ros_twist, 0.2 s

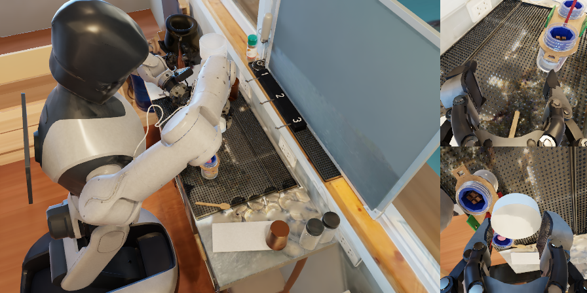R 394 26 168, 3 8 -100, 94 -35 0, 59. L 356 178 117, 45 -85 -26, -88 -47 -2, 78. Camera 106 -749 1082, 22 58 -78, 93 -36 0

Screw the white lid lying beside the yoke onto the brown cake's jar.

right_twist: {linear: {x: -0.042, y: 0.019, z: -0.016}, angular: {x: -0.07, y: -0.01, z: 0.72}}
right_gripper: {position: 0.018}
left_twist: {linear: {x: -0.080, y: -0.085, z: -0.098}, angular: {x: -0.21, y: -0.12, z: 0.39}}
left_gripper: {position: 0.078}
